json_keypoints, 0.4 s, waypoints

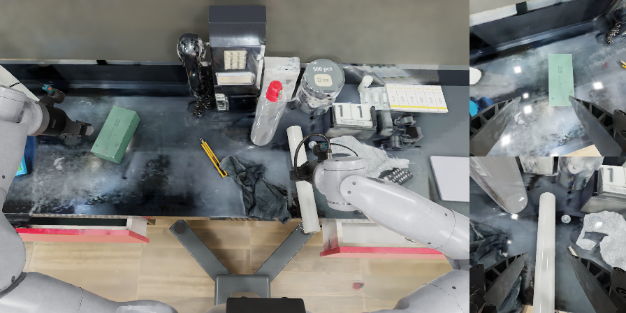R 389 -157 80, 41 5 -91, 11 -99 0, 65. L 475 466 145, 33 -9 -94, -29 -96 -1, 82. Camera 114 43 899, 35 0 -94, 1 -100 0
{"right": {"points": [339.5, -162.0, 189.4, 383.8, -114.2, 80.0, 393.5, -198.9, 80.1]}, "left": {"points": [435.3, 476.5, 257.9, 460.6, 417.2, 144.7, 489.9, 514.4, 145.9]}}

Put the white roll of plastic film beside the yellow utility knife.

{"right": {"points": [337.1, -155.5, 134.6, 381.3, -107.7, 25.2, 390.7, -192.2, 25.1]}, "left": {"points": [435.2, 476.7, 257.8, 460.4, 416.8, 144.6, 490.0, 515.0, 145.7]}}
